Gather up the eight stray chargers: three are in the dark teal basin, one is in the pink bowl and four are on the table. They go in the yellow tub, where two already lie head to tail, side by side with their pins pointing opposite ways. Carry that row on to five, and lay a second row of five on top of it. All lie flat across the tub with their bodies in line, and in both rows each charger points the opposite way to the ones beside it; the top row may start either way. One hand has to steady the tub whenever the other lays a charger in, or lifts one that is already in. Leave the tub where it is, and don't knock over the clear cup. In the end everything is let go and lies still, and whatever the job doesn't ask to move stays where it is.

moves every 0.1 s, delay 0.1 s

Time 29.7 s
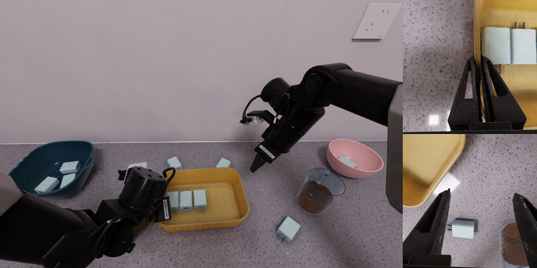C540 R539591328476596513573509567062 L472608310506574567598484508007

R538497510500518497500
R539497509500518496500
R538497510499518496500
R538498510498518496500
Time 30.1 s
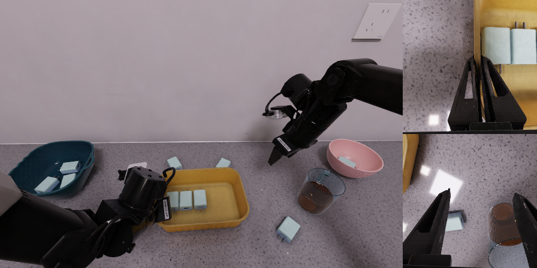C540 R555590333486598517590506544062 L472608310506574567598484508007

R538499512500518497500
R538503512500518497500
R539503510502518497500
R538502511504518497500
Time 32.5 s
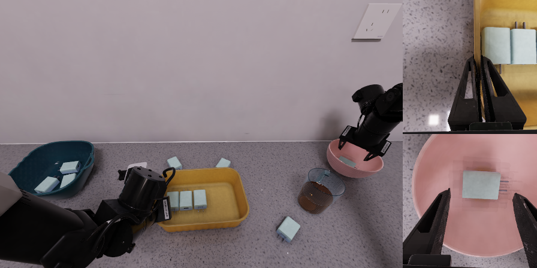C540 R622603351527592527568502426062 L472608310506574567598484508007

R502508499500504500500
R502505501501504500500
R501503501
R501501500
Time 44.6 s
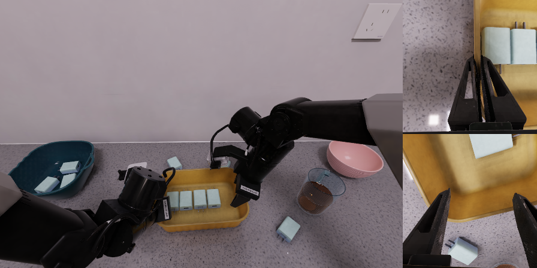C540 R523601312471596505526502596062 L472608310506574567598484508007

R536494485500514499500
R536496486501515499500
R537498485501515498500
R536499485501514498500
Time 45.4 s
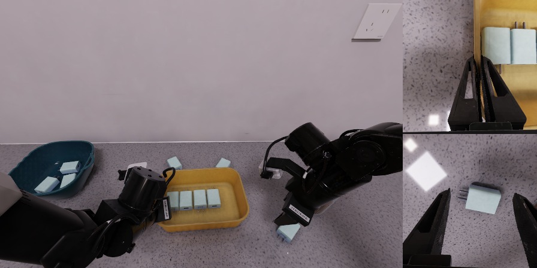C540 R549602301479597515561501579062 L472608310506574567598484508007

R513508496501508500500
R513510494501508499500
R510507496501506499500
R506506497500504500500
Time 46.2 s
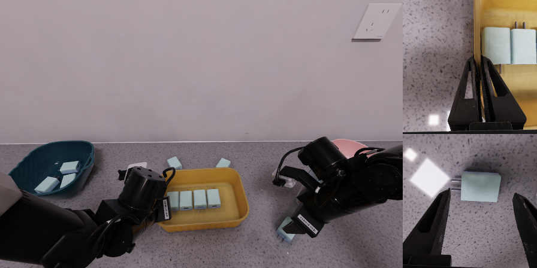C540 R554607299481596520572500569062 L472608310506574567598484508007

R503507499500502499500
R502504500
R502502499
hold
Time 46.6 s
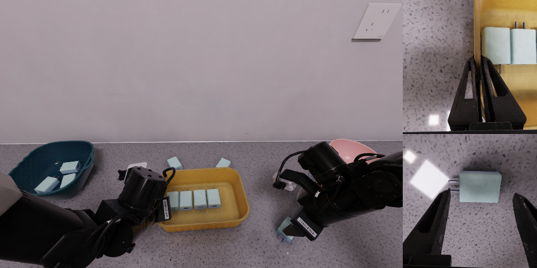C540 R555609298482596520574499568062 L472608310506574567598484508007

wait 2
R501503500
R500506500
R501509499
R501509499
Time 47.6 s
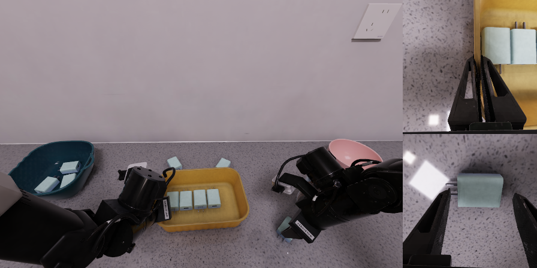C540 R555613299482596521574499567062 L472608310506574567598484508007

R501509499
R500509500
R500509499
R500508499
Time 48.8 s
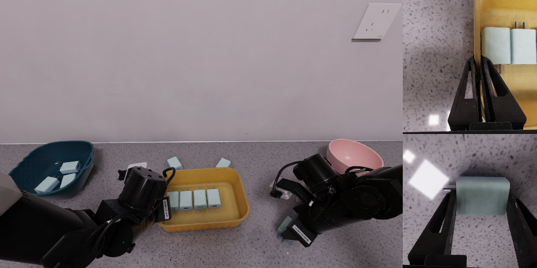C540 R555617298483596520574499567047 L472608310506574567598484508007

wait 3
R500489500500497500490
R499478500500494500490
R497467502500491500490
R494459506502489501490
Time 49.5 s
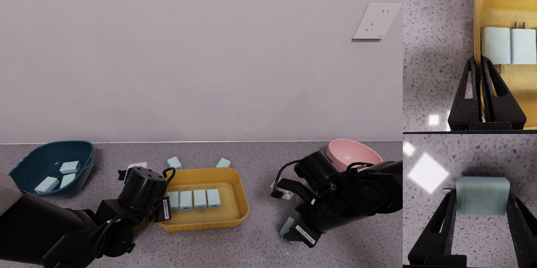C540 R556614297483597516570500572047 L472608310506574567598484508007

R489458509502488501490
R485460510502488500490
R477466514502487501490
R472472515501487501490
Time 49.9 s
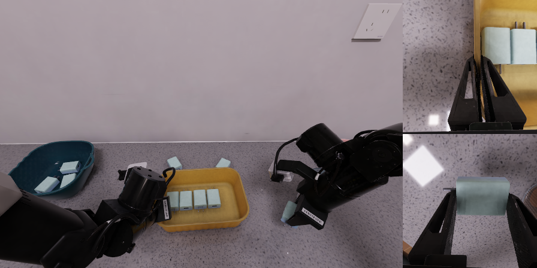C540 R552599300481597515557499582047 L472608310506574567598484508007

R469481517501487501490
R467489517500487500490
R465495517500487500490
R464498518500486501490
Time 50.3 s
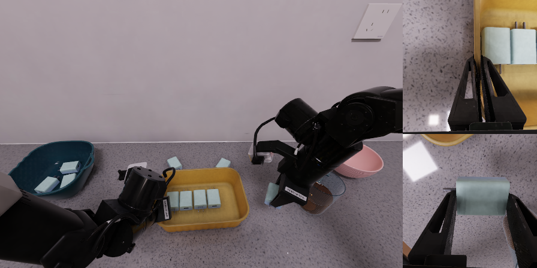C540 R543592306478597513544498590047 L472608310506574567598484508007

R465501518500486501490
R465502518500487501490
R467507516500487501490
R469512515500487501490
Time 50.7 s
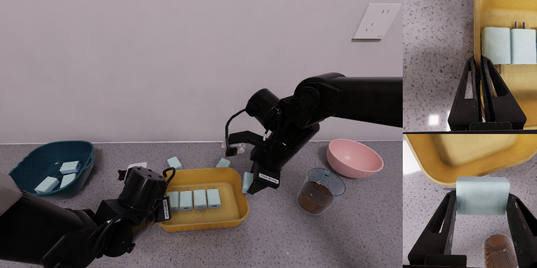C540 R529591315475597509524497597047 L472608310506574567598484508007

R476519511501487501490
R481523508502487502490
R490516502500493501490
R493512501500493500490
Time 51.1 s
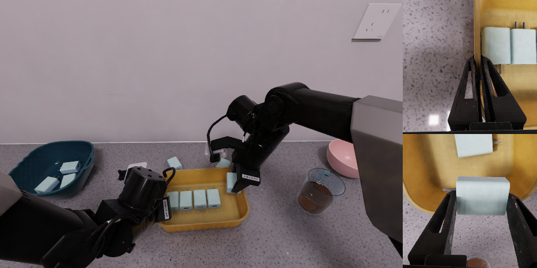C540 R521599319473596505507497600047 L472608310506574567598484508007

R494512501500490500490
R495509500499492501490
R497510499499495500490
R498509499500495500490
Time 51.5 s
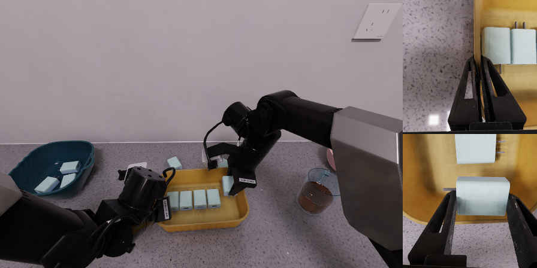C540 R519603320473596502497497600047 L472608310506574567598484508007

R498507499501495501490
R498504498500497501490
R500503498
R501501501
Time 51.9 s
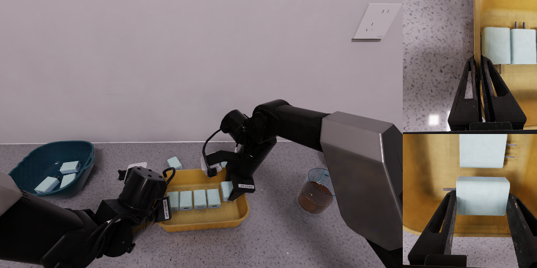C540 R519608319473596500491497600047 L472608310506574567598484508007

R502503501499500500490
R501501501
hold
hold
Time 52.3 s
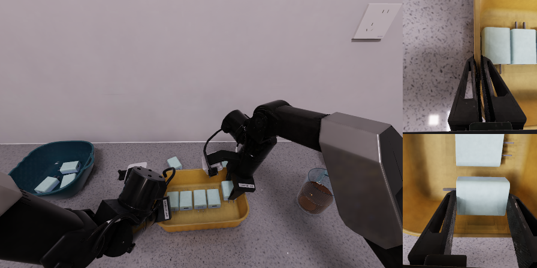C540 R519608320473596500492498600047 L472608310506574567598484508007

R500498499
R500497499
R500498499
R499498500
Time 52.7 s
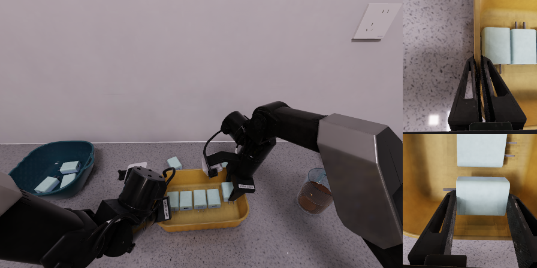C540 R519609320473596499492498600047 L472608310506574567598484508007

R499498501
hold
hold
hold
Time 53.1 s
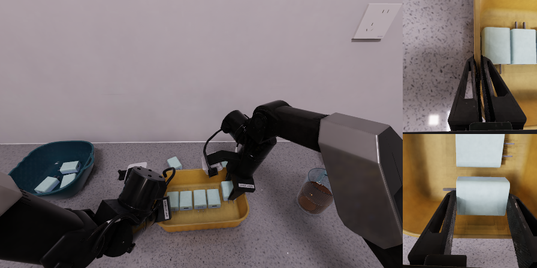C540 R519608320472596500492498600047 L472608310506574567598484508007

hold
R500503499499500499490
R500504498498500498490
R500507499
R500510500
R500509500
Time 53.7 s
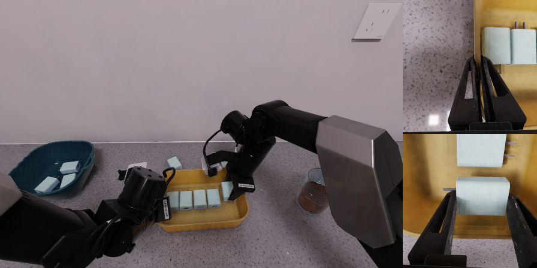C540 R519609320473596499491499600047 L472608310506574567598484508007

R499507500
R499507500
R499508499
R499507499
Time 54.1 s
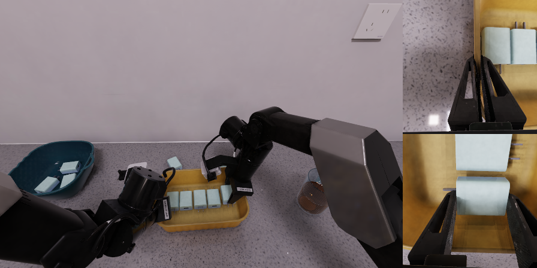C540 R519613320474596498491500600047 L472608310506574567598484508007

R498505500
R498504500
R498503500
R499504499
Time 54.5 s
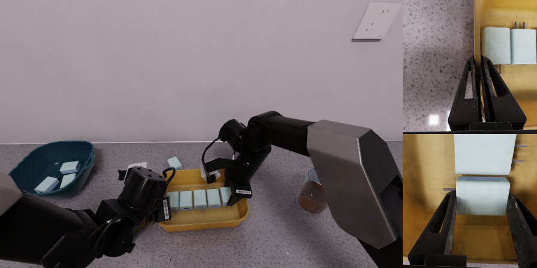C540 R519615320474596498491500600047 L472608310506574567598484508007

R499503500500500500516
R500501500500501500516
R500500500501501500513
hold
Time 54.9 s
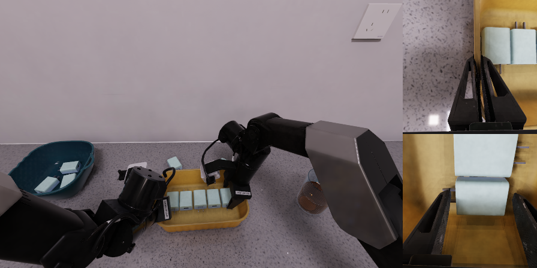C540 R518616320474596498492500600061 L472608310506574567598484508007

hold
hold
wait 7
R499489500500501503500
R499478500500502506500
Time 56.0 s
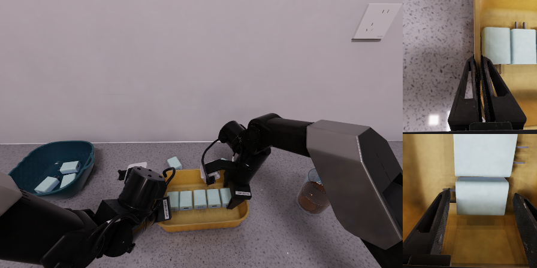C540 R518616319473596499492499600062 L472608310506574567598484508007

R500466504502504510500
R501461508503506513500
R503463517502507514500
R504467524502507515500
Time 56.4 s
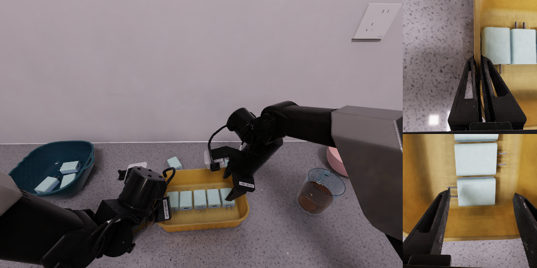C540 R517604321460592501498497600062 L472608310506574567598484508007

R505478533502507515500
R505488537502506515500
R505499540503506515500
R506508539503506515500
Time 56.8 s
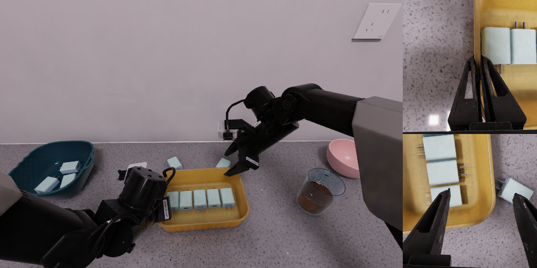C540 R517594333441580509507494600062 L472608310506574567598484508007

R506515536502506515500
R505518531501505514500
R505517519500503509500
R504519512498502507500
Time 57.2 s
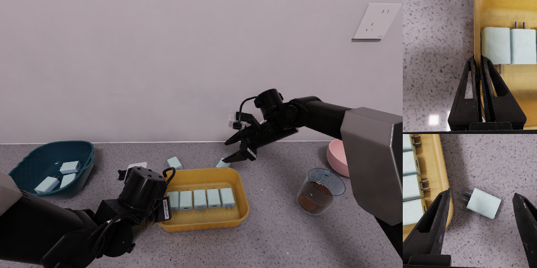C540 R518597346427566516515492599062 L472608310506574567598484508007

R502518508496502507500
R503518508497502506500
R504517505497502504500
R503514503497501503500
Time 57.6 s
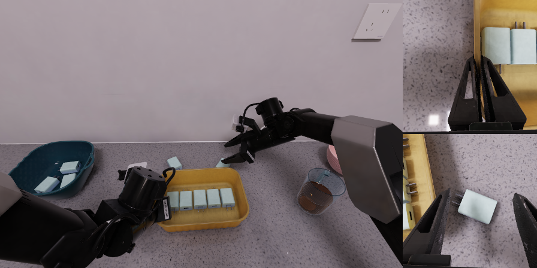C540 R518602349421560516518497598062 L472608310506574567598484508007

R502510502497501503500
R502511502498501503500
R502510501498501502500
R503510500497501502500
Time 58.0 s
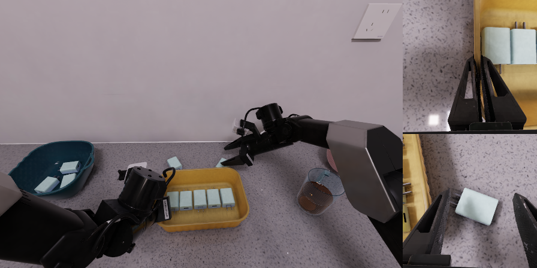C540 R518606350419557516519500598062 L472608310506574567598484508007

R502509501498501502500
R503507501
R502504500
R502502501
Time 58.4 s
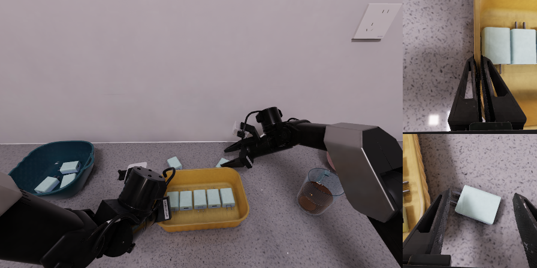C540 R519608350419556516520502598062 L472608310506574567598484508007

R502501501
R502502500
R502502501
hold
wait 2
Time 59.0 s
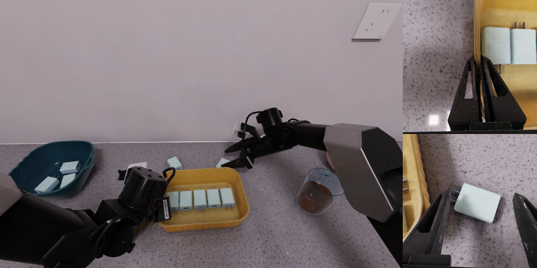C540 R519609350419556515520503598062 L472608310506574567598484508007

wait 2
R500502500499499501500
R500505500
R501509501498499501500
R501510500498499502500
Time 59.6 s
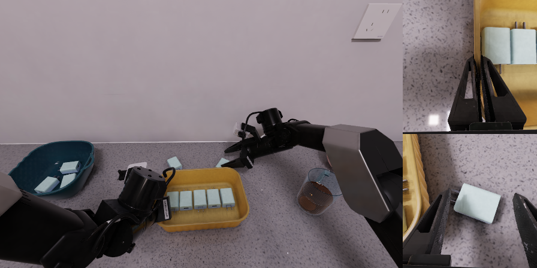C540 R519609350418555514519504598062 L472608310506574567598484508007

R501509501
R500509500
R499509499
R499509498
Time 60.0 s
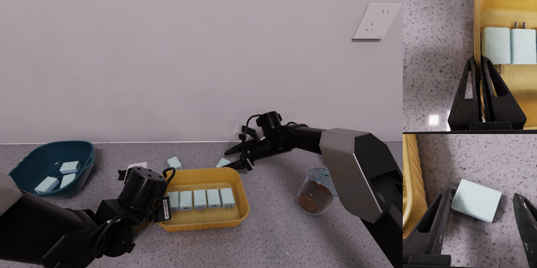C540 R519612351417554513519505598062 L472608310506574567598484508007

R499509497
R499506497
R499506498
R499506498
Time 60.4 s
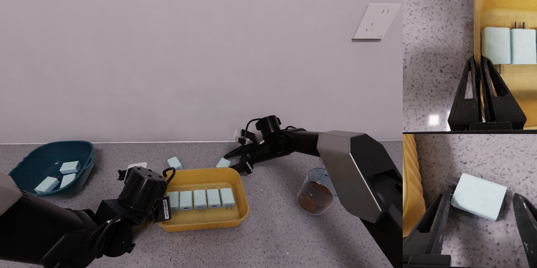C540 R519615350417554513519505598062 L472608310506574567598484508007

R498506498
R498504498
hold
R499501499499500500481
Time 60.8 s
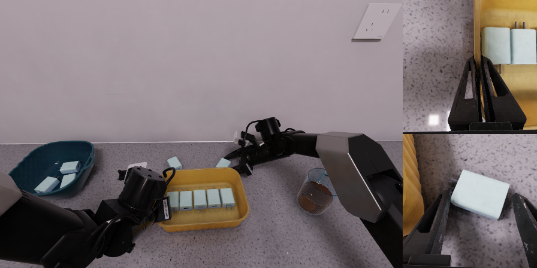C540 R519617350417554513519506598062 L472608310506574567598484508007

R499501499499500500481
R499501499499499500490
R499501499499499500492
R499501500500500500492
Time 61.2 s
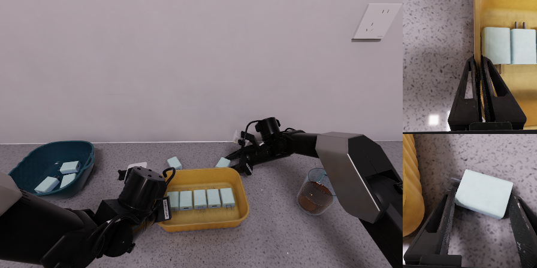C540 R519617350417554512519507598052 L472608310506574567598484508007

R500501499500500500492
hold
hold
hold
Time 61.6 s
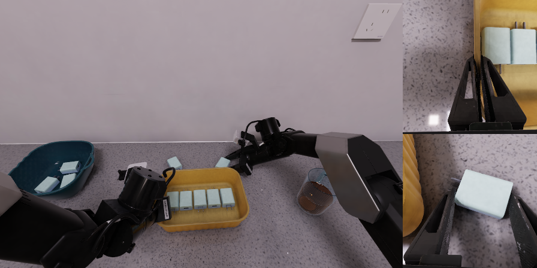C540 R519617350416553512518506598052 L472608310506574567598484508007

hold
hold
R503499501
R506499501
R508500501
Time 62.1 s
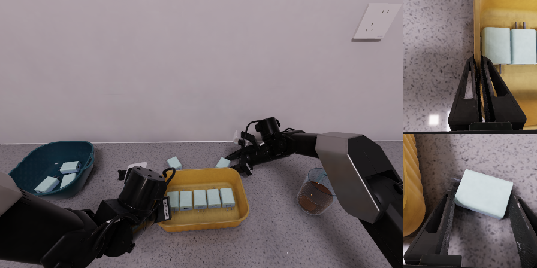C540 R519617349416554512518507598052 L472608310506574567598484508007

R508499502
R509500503
R510500503
R511500503
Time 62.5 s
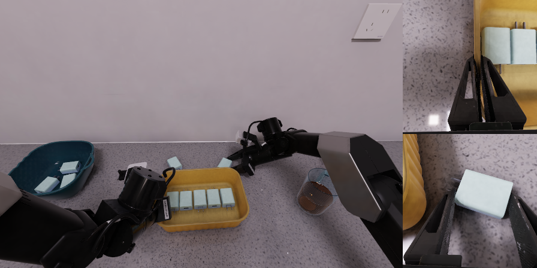C540 R521617349416554511517507598052 L472608310506574567598484508007

R511499503
R511499503
R511500503
R508500503
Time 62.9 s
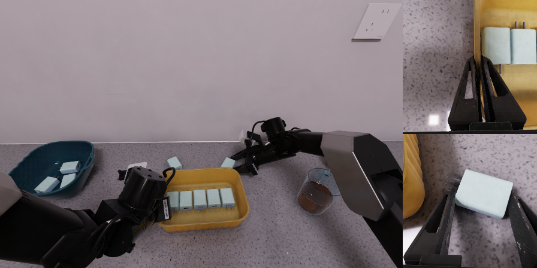C540 R524617350416553511517507598052 L472608310506574567598484508007

R508500503
R509500503
R511500503
R511500504
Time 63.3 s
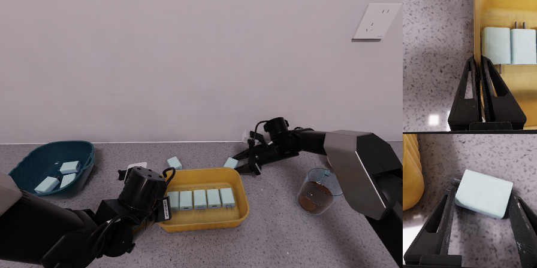C540 R526617350416554511518507598052 L472608310506574567598484508007

R508500503
R504500503501501500514
R502500502501500500513
R502500501500500500509
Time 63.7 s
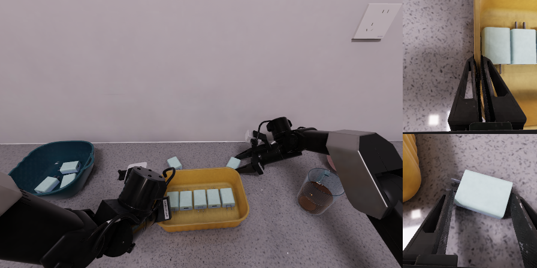C540 R528617350416554511518507598059 L472608310506574567598484508007

R502500502
R502500502
R502500501
R501498502500505494500
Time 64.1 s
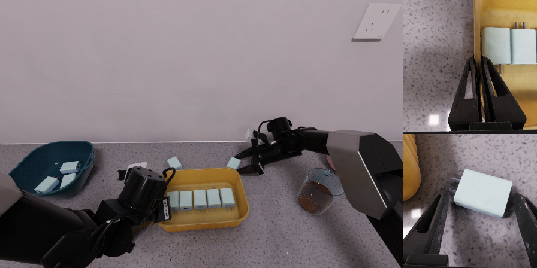C540 R529617350417554511518507598064 L472608310506574567598484508007

R499495502499509488500
R496490500498509486500
R493487499498509486500
R494492500498510486500
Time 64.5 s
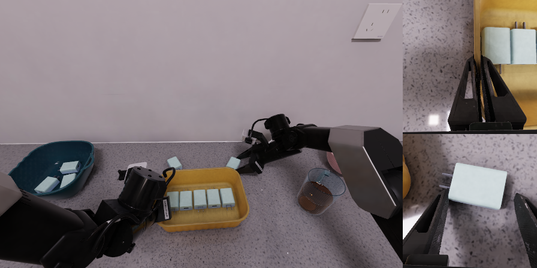C540 R530618351429568519532506595064 L472608310506574567598484508007

R494496499499510486500
R494499499499508487495
R494501499498507489495
R495501500499504494500
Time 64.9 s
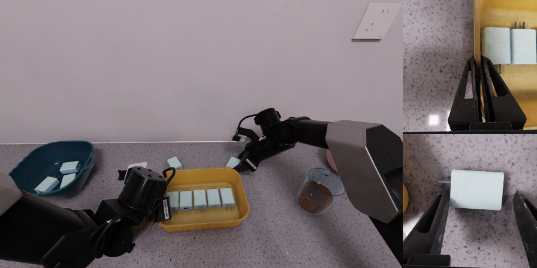C540 R529616352447581527546501589061 L472608310506574567598484508007

R496504498
R498504498499500499460
R499501499500500500460
R499501499500500500460
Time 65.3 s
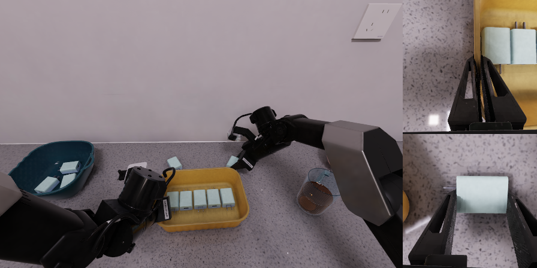C540 R528616352450582528548499588047 L472608310506574567598484508007

R499501499500500500460
R499500499500500500460
hold
hold
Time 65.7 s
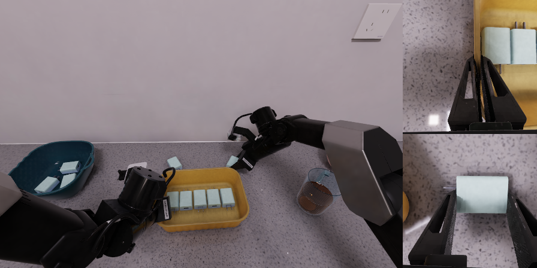C540 R528616352450582528548499588047 L472608310506574567598484508007

hold
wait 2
R500489500501498500490
R500478500503495501490
R498467500505492502490
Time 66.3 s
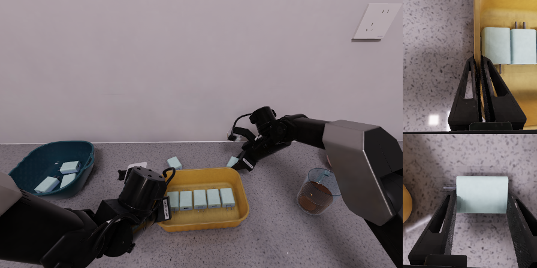C540 R528616351451583526546499589047 L472608310506574567598484508007

R499459499506491502490
R498456496507491502490
R497458491506491502490
R495464482502491501490
